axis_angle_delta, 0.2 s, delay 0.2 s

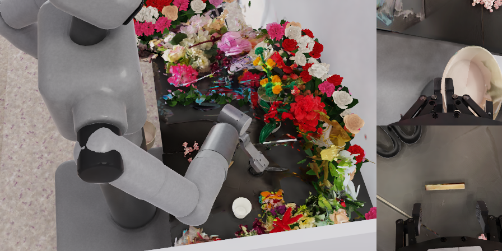R 323 6 48, 0 0 -100, -72 -69 0, 62. L 59 187 35, 64 -41 -65, 1 -84 54, 4. Camera 106 -642 1410, 7 50 -86, 99 -14 0

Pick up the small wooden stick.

right rotation: -0.18 -0.61 0.77 0.1; gripper: 6.3
left position: 0.3 -0.2 -5.8; rotation: 0.33 0.94 -0.08 0.9; gripper: 0.0
